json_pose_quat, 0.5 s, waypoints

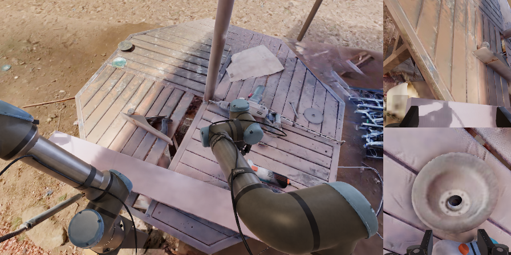R 527 -80 37, -28 -23 -93, 62 -79 0, 55. L 259 827 152, 58 -55 -61, 4 -72 69, 87. Camera 92 -41 1010, 45 21 -87, 41 -91 0
{"right": {"position": [0.527, -0.080, 0.037], "rotation": [0.062, 0.929, 0.320, -0.173], "gripper": 0.055}, "left": {"position": [0.259, 0.827, 0.152], "rotation": [0.350, 0.886, 0.133, 0.272], "gripper": 0.087}}

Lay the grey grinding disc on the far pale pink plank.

{"right": {"position": [0.543, -0.068, 0.076], "rotation": [0.060, 0.895, 0.409, -0.166], "gripper": 0.054}, "left": {"gripper": 0.088}}
